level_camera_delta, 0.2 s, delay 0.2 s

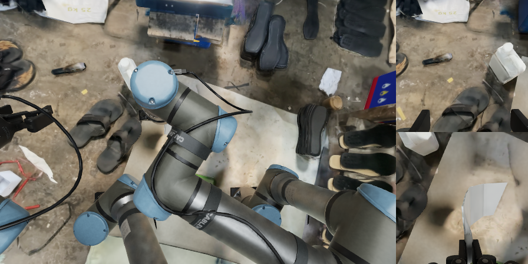R -41 630 73, 0 100 -4, 99 0 12, 9. L -358 526 79, 0 87 48, 100 0 1, 88. Camera 949, 10 99 4, 100 -10 0

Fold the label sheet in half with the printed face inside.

R502473500500500500491
